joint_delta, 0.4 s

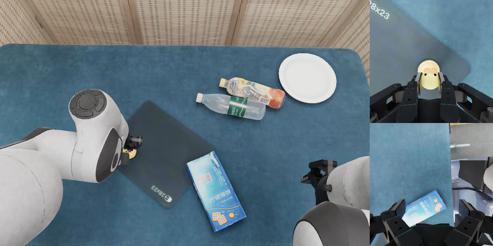R joints 1 -40 -1 -154 0 112 44, 323 -248 293, -3 1 -100, -100 -1 3, 85. L joints -30 8 22 -148 -8 156 128, 444 203 72, 1 -1 -100, -13 99 -1, 25. Camera 250 8 867, 35 3 -94, 13 -99 2

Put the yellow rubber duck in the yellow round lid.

L500539489518478510499475
